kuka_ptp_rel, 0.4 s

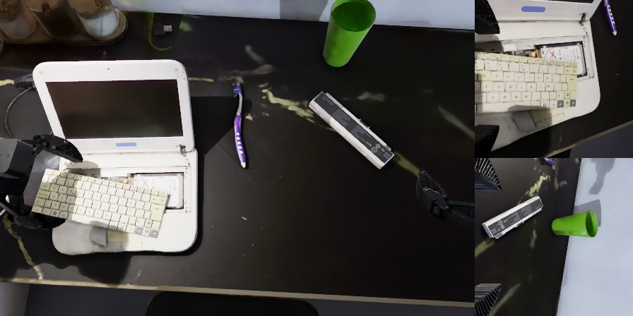R joints 22 -12 -30 -154 2 73 46, 373 -339 188, 78 20 -59, 25 -97 0, 105. L joints 10 58 0 -106 -1 2 -79, 327 297 70, -4 -55 -84, -99 12 -3, 105. Camera 153 -10 814, 32 2 -95, 5 -100 0

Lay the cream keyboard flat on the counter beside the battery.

L: PTP_REL {A1 -0.39, A2 -0.05, A3 -0.67, A4 0.39, A5 -0.33, A6 -0.75, A7 -0.06}
